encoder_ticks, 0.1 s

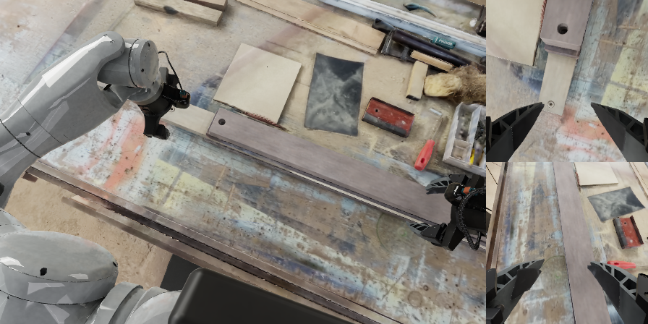R joints -98 -20 89 -111 14 24 67, 342 -267 131, 14 47 -87, 97 -22 4, 79. L joints 71 -25 -62 -107 19 36 -79, 374 312 90, 12 -7 -99, -98 -18 -11, 79. Camera 86 27 835, 30 11 -95, 34 -94 0
934,1820,3057,788,2202,2325,2815,79,2854,1760,1347,834,2265,2461,1145,79

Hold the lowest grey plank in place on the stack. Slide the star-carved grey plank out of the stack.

1064,1794,2946,815,2157,2326,2858,79,2737,1739,1471,870,2289,2449,1120,79
